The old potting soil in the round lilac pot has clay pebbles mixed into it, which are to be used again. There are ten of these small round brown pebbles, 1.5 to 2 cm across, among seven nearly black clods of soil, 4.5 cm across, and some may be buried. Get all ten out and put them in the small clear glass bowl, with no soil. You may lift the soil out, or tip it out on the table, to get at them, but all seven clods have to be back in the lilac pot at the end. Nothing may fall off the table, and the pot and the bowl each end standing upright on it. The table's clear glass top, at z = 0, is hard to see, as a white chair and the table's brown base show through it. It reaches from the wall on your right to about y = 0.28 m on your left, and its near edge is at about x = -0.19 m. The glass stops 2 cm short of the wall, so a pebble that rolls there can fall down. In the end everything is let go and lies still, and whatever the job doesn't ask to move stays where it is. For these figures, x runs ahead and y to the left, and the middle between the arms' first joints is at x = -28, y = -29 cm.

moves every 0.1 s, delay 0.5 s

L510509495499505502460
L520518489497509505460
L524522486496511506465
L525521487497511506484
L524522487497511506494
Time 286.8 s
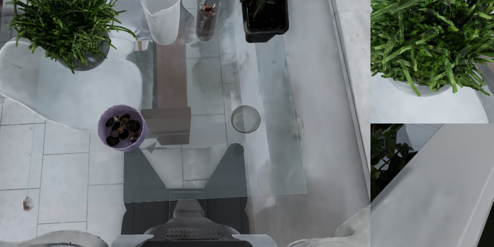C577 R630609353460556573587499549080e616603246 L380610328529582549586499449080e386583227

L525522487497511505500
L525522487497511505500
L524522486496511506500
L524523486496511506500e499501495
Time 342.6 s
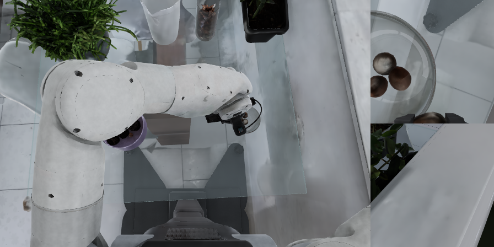C577 R630609353460556573587499549080e616603246 L541686299520598502407520468017e469574278

L514516499
L508509500
L505509500
L504510501
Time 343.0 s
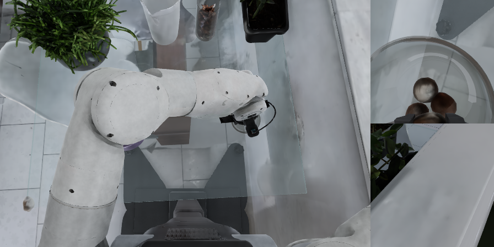C577 R630609353460556573587499549080e616603246 L552690299523597501406522473017e477580278

L504511499
L504509500
L503507500
L502506501
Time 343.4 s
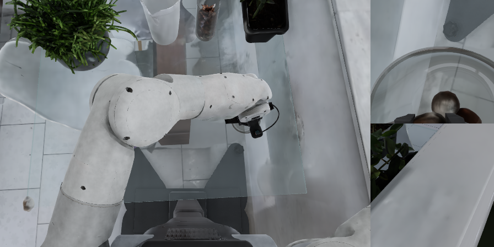C577 R630609353460556573587499549080e616603246 L556695299524597501406524475017e481585277

L502505501
L502505500
L502506500
L502505500
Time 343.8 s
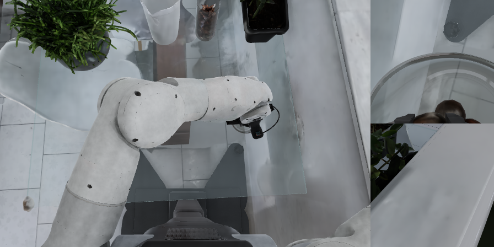C577 R630609353460556573587499549080e616603246 L558698299524597501406524475017e482588277

L501502500
hold
hold
hold
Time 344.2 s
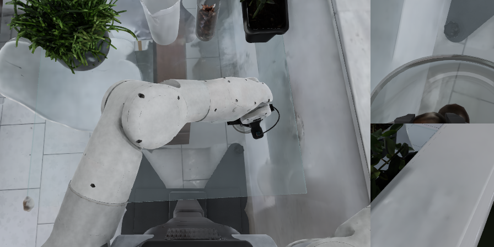C577 R630609353460556573587499549080e616603246 L559701299524597501406524475017e483589277

L500500500500501500514
L500500500500501500512
L495487500500500500508
L490474500
L483469501
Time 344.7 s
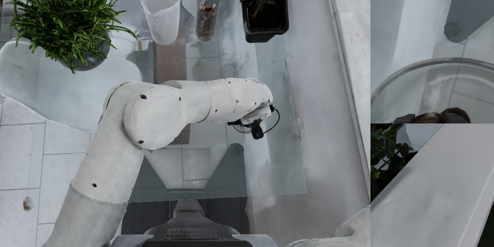C577 R630609353460556573587499549080e616603246 L559701299524597501406524475017e484590277

L479472499500502500500
L474477498500504501500
L471482498500505501500
L469488497500505501500
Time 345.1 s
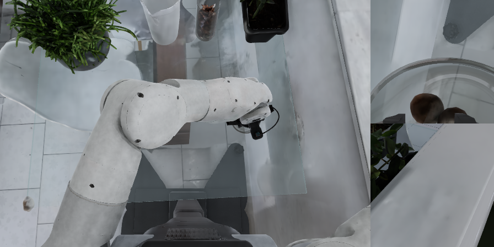C577 R630609353460556573587499549080e616603246 L557696299524597501406523476028e481586277

L466492497499504501500
L465496497499504501500
L465499498500504501500
L465500497499504502500
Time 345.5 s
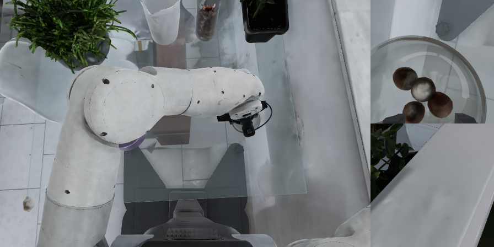C577 R630609353460556573587499549080e616603246 L546687298523597499405523480028e472576278

L465500497499504502500
L465500498500504501500e473495499
L465500496499505501500e472496498
L466501495499504501500
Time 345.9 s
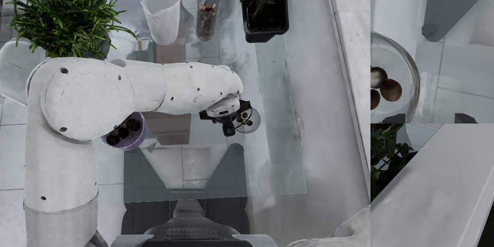C577 R630609353460556573587499549080e616603246 L533685297522598498403522486028e462570278

L466500497499504501500
L465500497499504501500
L465500498500504501500
L465500496499504502500
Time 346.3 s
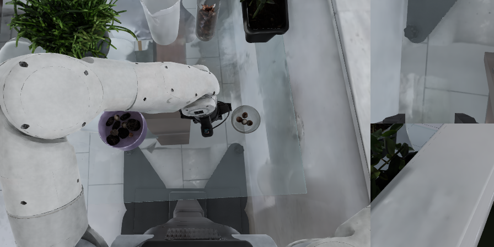C577 R630609353460556573587499549080e616603246 L520686297520598496402520491028e454568277

L465500497499504502500
L466500497499504501500e474499492
L465500497499504501500e473500491
L465501496499504501500
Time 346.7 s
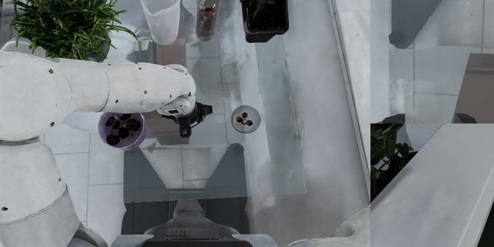C577 R630609353460556573587499549080e616603246 L506686296518598494402518498028e444565275

L466500496499504501500
L466500497499503501500
L466500498500503501500
L466500497500504501500
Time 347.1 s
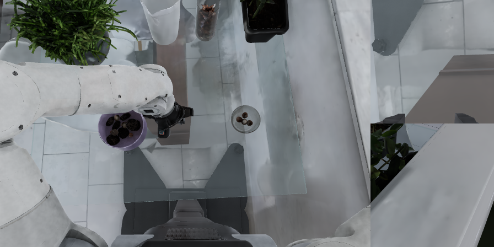C577 R630609353460556573587499549080e616603246 L490686295515598491401516505029e434564272

L466500496499504501500
L466500496499504501500
L466500497499504501500
L466500497499503501500e476506485
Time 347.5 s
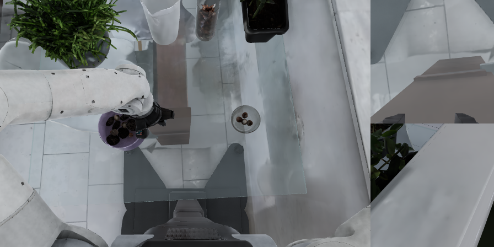C577 R630609353460556573587499549080e616603246 L475687294513599490402514511029e425563268

L466500498500503501500e476507484
L469500498500503501500
L474500499499502500500
L479500500500502500500
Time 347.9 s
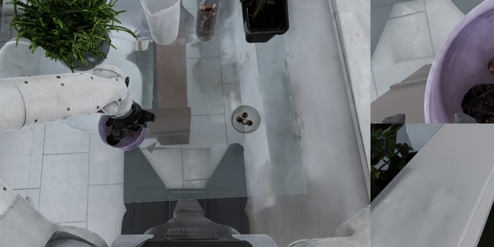C577 R630609353460556573587499549080e616603246 L461687292511599488402513518029e416564262

L488500500
L491499499e501496498
L490499499499501500500e502495499
L488500500500502501500
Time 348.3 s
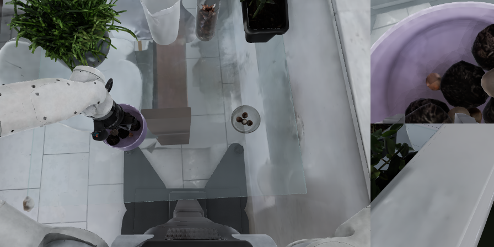C577 R630609353460556573587499549080e616603246 L450687292509599487403512522029e409565257

L491500500
L493500499
L494499499499501501500e505494502
L494499500e508493503
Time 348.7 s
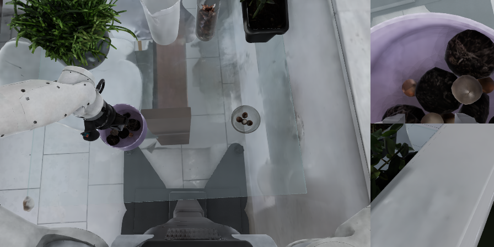C577 R630609353460556573587499549080e616603246 L445687291509599487404512524029e407566255

L493500501
L494500501
L496499501
L498499500e505495501
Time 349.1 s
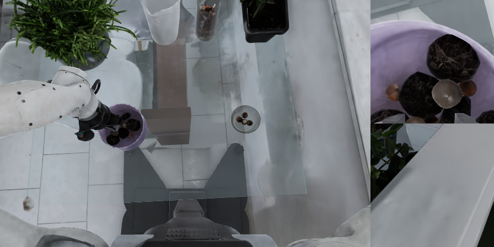C577 R630609353460556573587499549080e616603246 L441687291509599486404512525029e406565254

L499500500e506495502
hold
hold
hold
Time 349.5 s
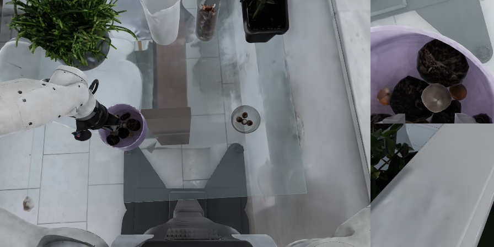C577 R630609353460556573587499549080e616603246 L439687291508599486404511526029e408564255

L500504500
L500508499
L500510498
L501510499
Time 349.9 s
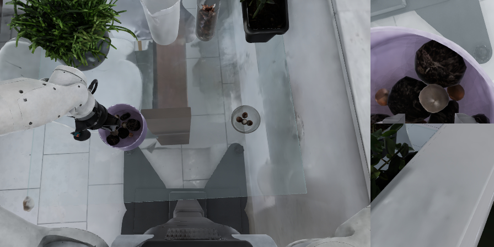C577 R630609353460556573587499549080e616603246 L439687291508599486404511526029e409563255

L501509499e507501507
L501509499e507500508
L499509498
L500510497
L501510498
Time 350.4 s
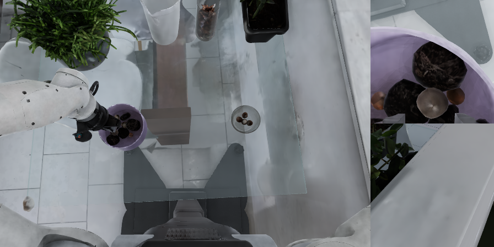C577 R630609353460556573587499549080e616603246 L439691291508599486404511526029e409565257

L501509498
L501509499
L501509499
L500507499
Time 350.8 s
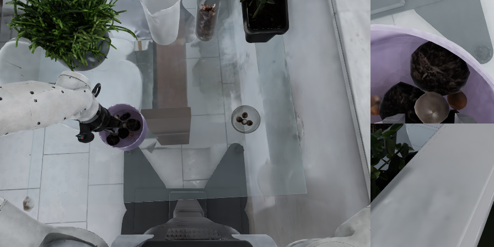C577 R630609353460556573587499549080e616603246 L439694290508599486404511526029e411566259

L500506499
L501506500
L501506500
L501505500
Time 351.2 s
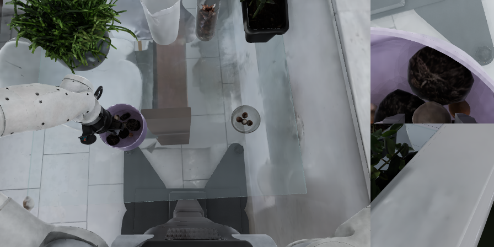C577 R630609353460556573587499549080e616603246 L439697290508599486404511526029e411568260

L500504499
L500502500
L500501500
hold
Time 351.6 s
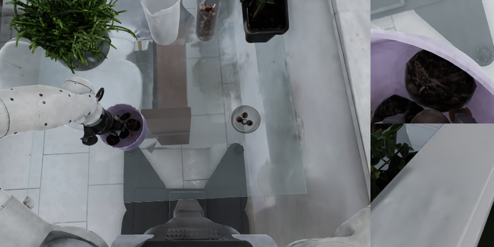C577 R630609353460556573587499549080e616603246 L439700290508599486404511526029e411570262

hold
L501501500500501500480
L501501500500501500480
L501500500500500500490
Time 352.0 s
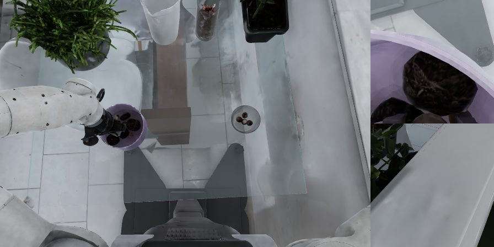C577 R630609353460556573587499549080e616603246 L439701289508599486404511526029e411570262

L500500500500500500491
L500500500500500500491
L499492501
L499485502
L500474504
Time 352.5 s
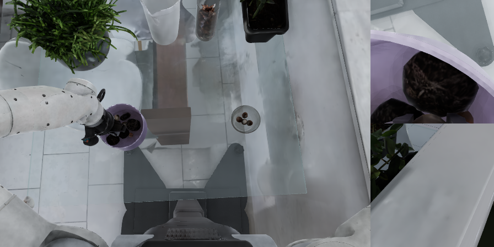C577 R630609353460556573587499549080e616603246 L439701289507599486404511526019e411570262

L500466505
L506464510503500501490
L511466512506500502490
L515468512509501505490
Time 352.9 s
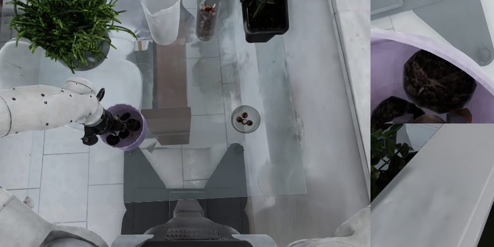C577 R630609353460556573587499549080e616603246 L439699290507599486404511527019e411569261

L518469514512500507490
L512481507507501504490
L504494501
hold
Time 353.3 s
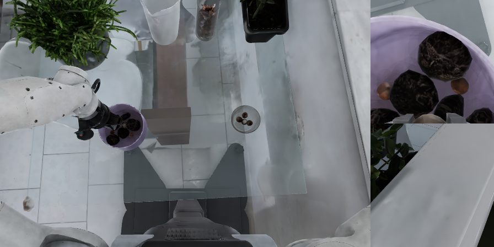C577 R630609353460556573587499549080e616603246 L441687293506599488404509526019e412561256

hold
hold
L514501499500499499490
L529503500500498498490
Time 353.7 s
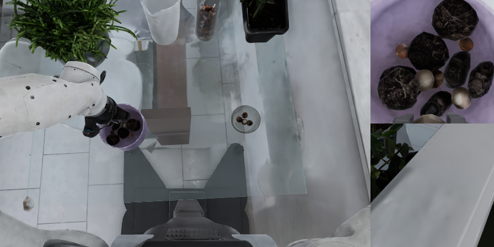C577 R630609353460556573587499549080e616603246 L446677297500600500404500527019e417553253

L535504500500499498490
L534504499499499498490
L534504499499498498490
L534504501500498498490
L534504500500498498490
L534504500500498498490
